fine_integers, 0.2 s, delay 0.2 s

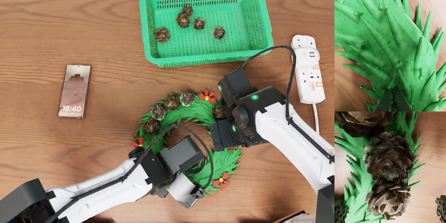R 235 -151 65, -2 0 -100, 18 -98 0, 84. L 158 7 45, 14 -20 -97, -73 64 -24, 0. Camera 34 30 899, 32 -1 -95, 0 -100 1
23505,-15079,6522,31283,2807,-293,8374,15843,681,4468,-12521,28055,-3816,0

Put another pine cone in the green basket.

23500,-15051,6523,31279,2807,-291,2817,14642,2566,2487,-12716,28253,-2571,0
